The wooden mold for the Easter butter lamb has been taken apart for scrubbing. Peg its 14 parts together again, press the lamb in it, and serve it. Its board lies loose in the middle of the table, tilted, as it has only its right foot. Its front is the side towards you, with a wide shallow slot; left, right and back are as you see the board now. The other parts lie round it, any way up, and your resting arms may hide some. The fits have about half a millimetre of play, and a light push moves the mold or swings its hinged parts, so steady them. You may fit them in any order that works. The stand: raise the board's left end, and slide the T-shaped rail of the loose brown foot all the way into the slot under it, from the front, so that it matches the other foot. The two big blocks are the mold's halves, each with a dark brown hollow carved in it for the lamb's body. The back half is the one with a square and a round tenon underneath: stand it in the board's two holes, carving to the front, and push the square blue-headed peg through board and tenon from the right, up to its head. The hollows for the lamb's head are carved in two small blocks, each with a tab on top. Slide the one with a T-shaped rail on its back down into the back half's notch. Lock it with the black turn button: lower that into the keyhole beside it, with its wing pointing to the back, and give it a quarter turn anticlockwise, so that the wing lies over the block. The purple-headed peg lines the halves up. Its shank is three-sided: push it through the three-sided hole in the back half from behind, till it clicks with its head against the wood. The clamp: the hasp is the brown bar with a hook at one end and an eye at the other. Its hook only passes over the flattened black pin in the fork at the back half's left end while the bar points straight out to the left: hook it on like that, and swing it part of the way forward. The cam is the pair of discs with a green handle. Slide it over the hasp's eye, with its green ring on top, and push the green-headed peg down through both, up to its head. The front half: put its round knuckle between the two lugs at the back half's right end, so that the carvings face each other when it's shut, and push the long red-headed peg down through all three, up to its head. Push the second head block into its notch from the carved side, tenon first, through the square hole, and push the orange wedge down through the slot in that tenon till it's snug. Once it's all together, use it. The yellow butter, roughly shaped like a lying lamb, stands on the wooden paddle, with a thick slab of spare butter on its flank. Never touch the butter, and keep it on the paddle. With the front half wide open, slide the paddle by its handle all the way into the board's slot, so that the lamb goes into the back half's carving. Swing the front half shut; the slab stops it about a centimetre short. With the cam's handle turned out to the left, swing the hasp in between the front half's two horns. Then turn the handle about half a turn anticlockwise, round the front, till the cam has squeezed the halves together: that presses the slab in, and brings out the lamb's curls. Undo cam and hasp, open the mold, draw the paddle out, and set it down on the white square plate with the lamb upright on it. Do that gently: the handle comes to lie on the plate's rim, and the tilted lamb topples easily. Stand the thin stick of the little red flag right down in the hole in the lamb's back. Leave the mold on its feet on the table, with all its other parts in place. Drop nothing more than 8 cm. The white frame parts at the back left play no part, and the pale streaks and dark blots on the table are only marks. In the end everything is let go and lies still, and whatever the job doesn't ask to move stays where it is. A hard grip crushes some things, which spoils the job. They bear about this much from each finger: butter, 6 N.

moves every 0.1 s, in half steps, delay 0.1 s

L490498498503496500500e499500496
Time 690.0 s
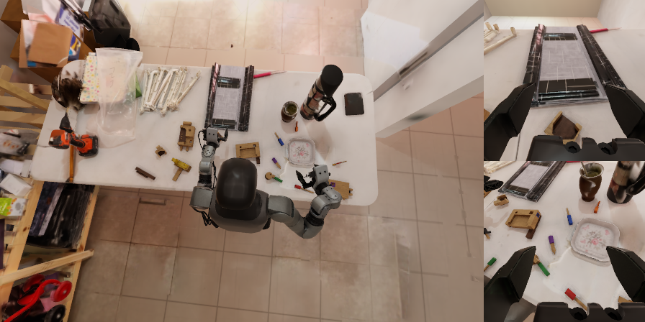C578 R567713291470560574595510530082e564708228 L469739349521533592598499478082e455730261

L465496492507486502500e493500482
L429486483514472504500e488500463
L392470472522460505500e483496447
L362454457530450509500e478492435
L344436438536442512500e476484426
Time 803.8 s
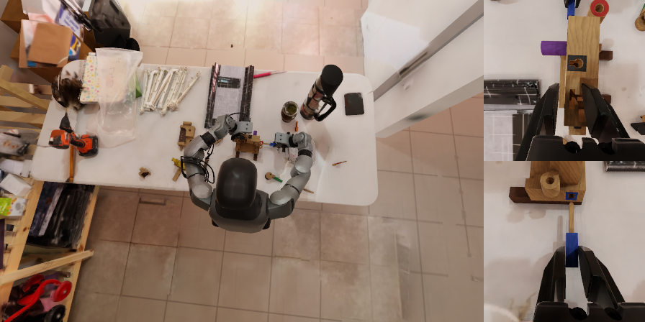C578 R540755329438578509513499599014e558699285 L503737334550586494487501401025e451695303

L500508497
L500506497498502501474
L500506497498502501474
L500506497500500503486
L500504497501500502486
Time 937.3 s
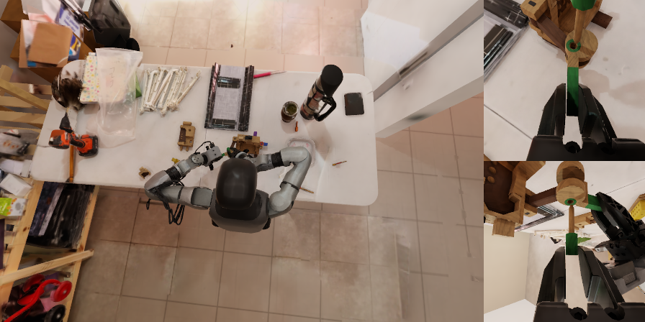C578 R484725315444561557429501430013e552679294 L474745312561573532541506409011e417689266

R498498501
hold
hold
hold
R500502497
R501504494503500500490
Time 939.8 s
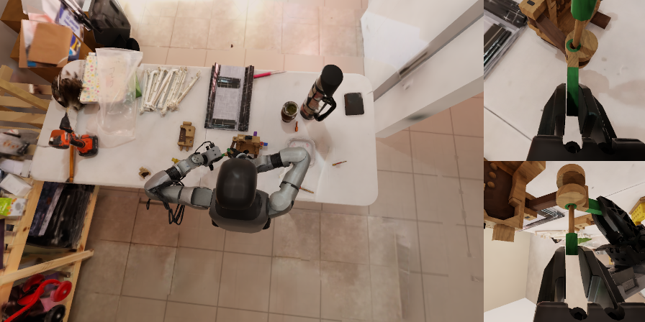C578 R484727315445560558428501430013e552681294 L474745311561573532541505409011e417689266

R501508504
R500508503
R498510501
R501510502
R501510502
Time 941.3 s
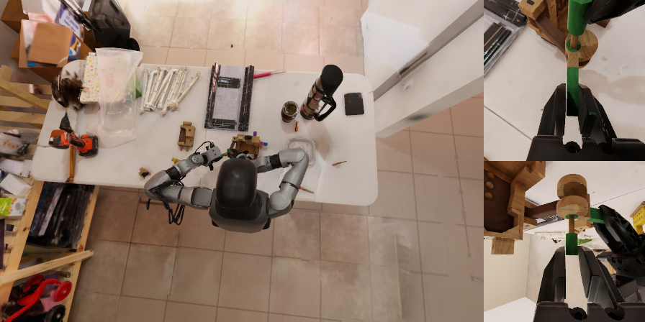C578 R483730316444559558428501430013e552684294 L474745311561573532541505409011e417689266

R502516499
R503518497 L503496500
R505522496 L503496500
R506524498 L504496499
R507526497498500494490 L504496499
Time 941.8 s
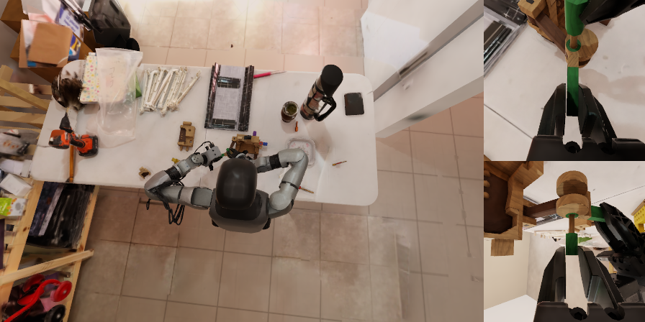C578 R483731316443557559428501430013e551685294 L473745311560573532542505409011e417689266

R509526495497500493490 L504496499
R509528495497500493490 L506496501
R509530495497500493490 L506496501
R500500500500500500490 L500500500500500500490
R500500500
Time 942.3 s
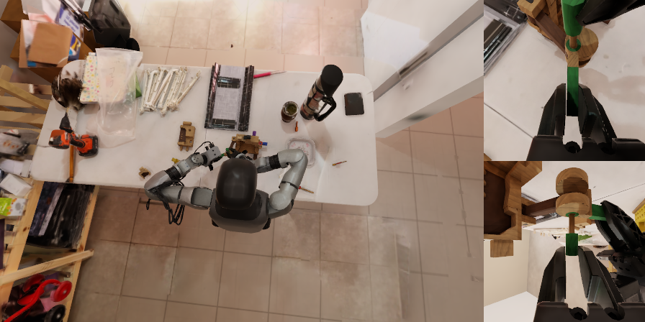C578 R482731317442555560429501430013e551686294 L473746311560574532542505409011e417689266

R502504499
R502506499
R502506499
R501502502499500498514
R500498503499500498513
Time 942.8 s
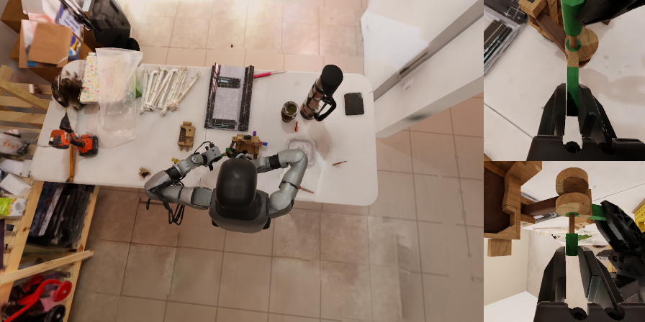C578 R482731317442555560429501430014e551686294 L473745311560573532542505409011e417689266

R499494506499500498510
R496488508 L493504503
R509476495 L493504503
R522468480 L494504505
R528466467 L495504504
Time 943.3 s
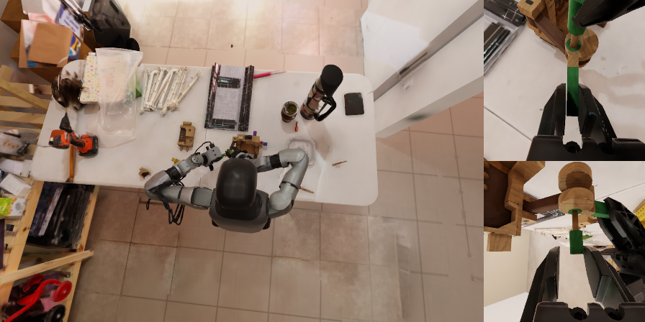C578 R483729317442556560428501430025e552684294 L474745311561573531541505409011e417689266

R524468463 L497502503
R514478476
R503488487
R497496497
hold
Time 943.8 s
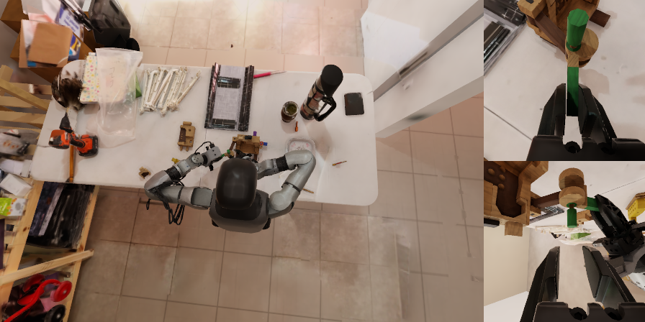C578 R487724312442556560429501430025e557681292 L474745311561573531541504409011e417689266

hold
hold
hold
hold
hold
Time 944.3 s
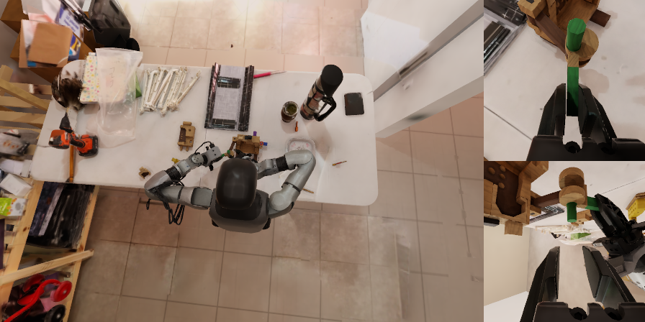C578 R487724312442556560429501430025e557681292 L474745311561573531541505409011e417689266

L485500504497492500490
L474500509494482499490
L469496515496478501490
L470494520498478501490
L480494516500484500490
L489496512500492500490
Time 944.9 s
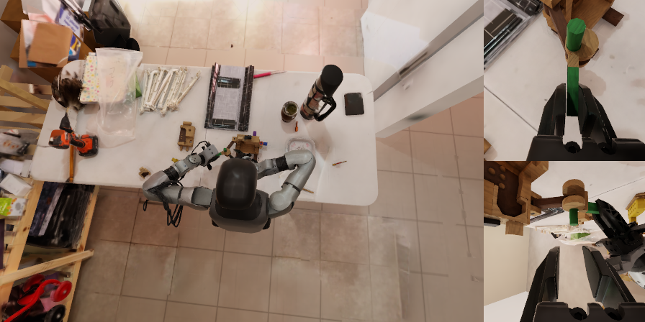C578 R487724312442556559429501430025e557681292 L470745312557574535551502414011e417686266

L497498505
L495498504
L497498503
L497498503
hold
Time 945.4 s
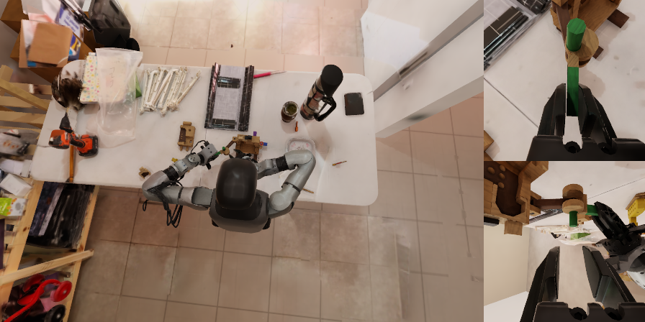C578 R487724312442556559429501430025e557681292 L468745314556574537554502416011e417686265

hold
hold
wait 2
L502500499500500500514
L502500499500500500513
L503498500502500499510
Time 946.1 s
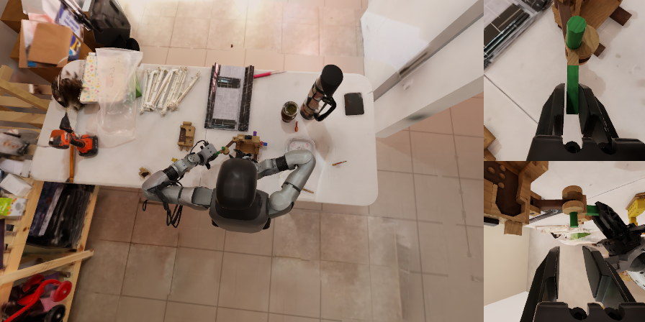C578 R487724312442556559429501430025e557681292 L467746313555575537554502416017e417686265

L507494505
L505494503
L504496502
L504498502
hold
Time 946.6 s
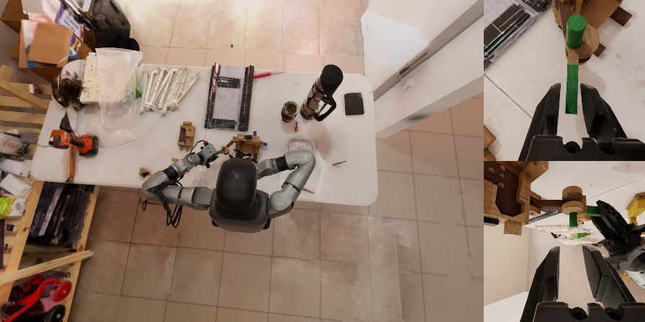C578 R487724312442556559429501430025e557681292 L467745314555574538554502416023e417686265

L490484490
L476468480
L479450486
L497438505511500488500
L493460508507492487500
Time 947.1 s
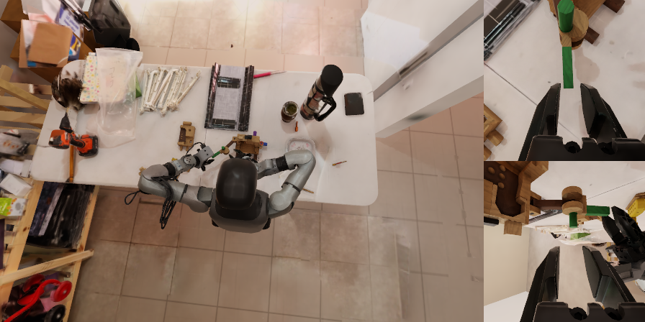C578 R487724312442556559429501430025e557681292 L463743309552579533551503414023e422668271

L491492492497492493500
L494504492496496498500
L495504497
L493504498
L493504498
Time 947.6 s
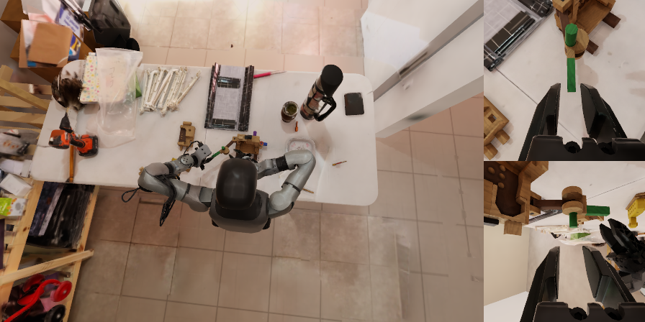C578 R487724312442556559429501430025e557681292 L463737310555574538554503416023e425662273

L494502499
hold
Le495504494
Le495504494
L497504497
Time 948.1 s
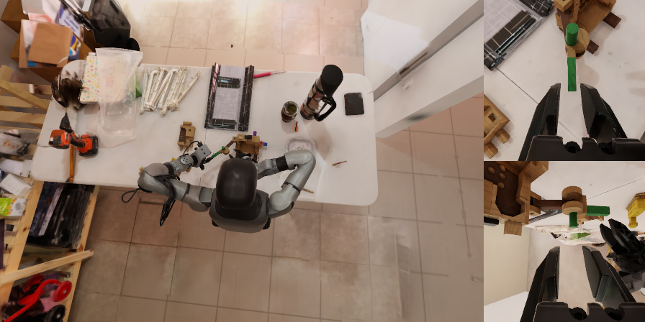C578 R487724312442556559429501430025e557681292 L462737310555574538554503416023e425662272

L499504496
hold
hold
hold
R527534501496502483513
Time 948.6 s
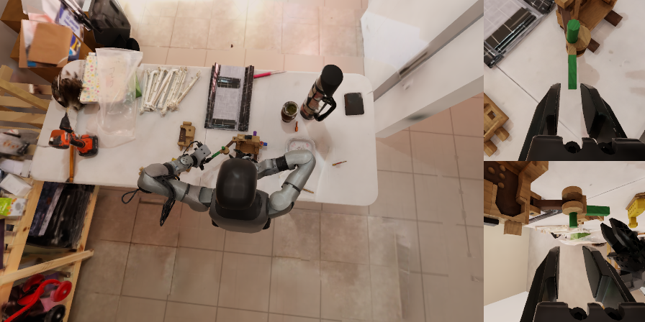C578 R487724312442556559429501430025e557680292 L462738310555575538555503416023e425663272

R555568504491502464513
R588600501485500443506
R606612491477496434500
R619612476468492428500
R628604464462490425500
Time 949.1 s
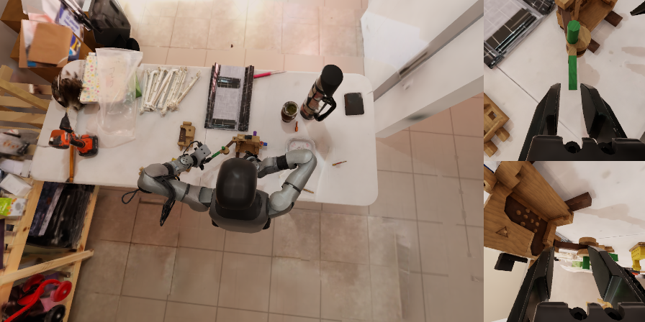C578 R501739311463577553433517428037e557679292 L462738310555574538555503416023e425663272

R630586451457488424500
R630570441452486428500e483494508
R632546437448486429500e483492508
R634530433446488430500
R635510429443492430500
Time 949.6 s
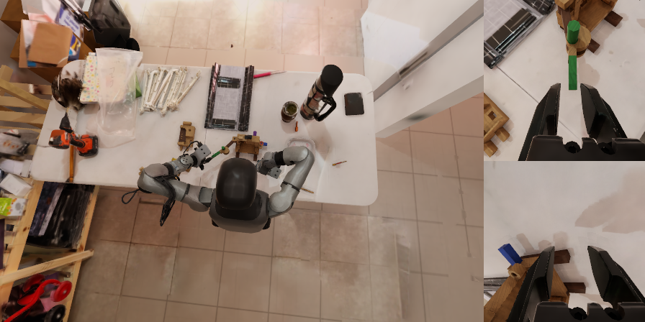C578 R527754301506597522454522414037e553676294 L462738310555574538555503416023e425663272

R640496428443496430500
R639484421443500430500
R638478416443504430500
R617486416452506438500
R598494415459506446500
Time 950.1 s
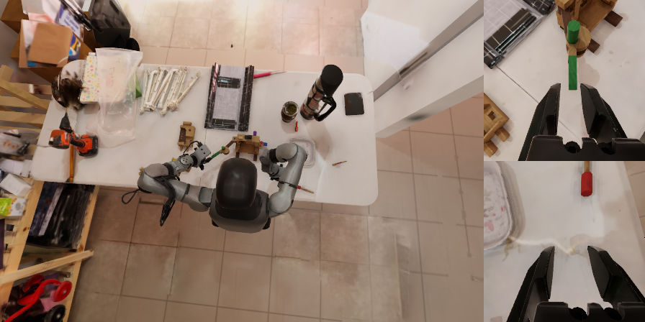C578 R554753286552584486466505406037e546677297 L462738310555574538555503416023e425663272

R563496444475504466500
R538494474489504480500
R521494491497502490500
R517494492497502493500
R515496490496502495500e510506497
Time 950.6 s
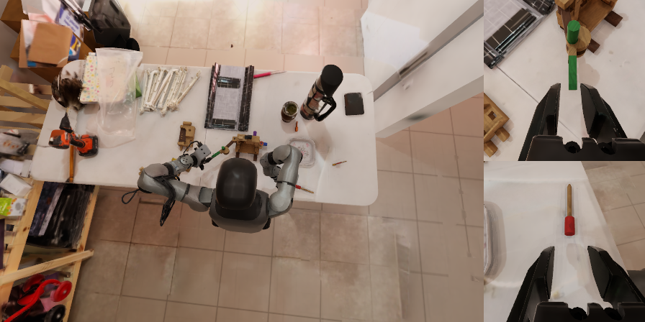C578 R562753278565572475465498406037e544683297 L462738310555574538555503416023e425663272

R515496490496502495500e512506496
R510498497
R504500502
hold
hold
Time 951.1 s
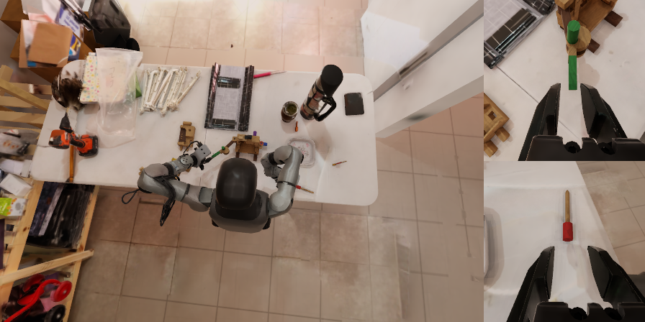C578 R564753276566570473464497407037e545684297 L462738310555574538555503416023e425663272

R515512496
R527524496502498499500
R536534494
R538538493
R531532493
R526524497
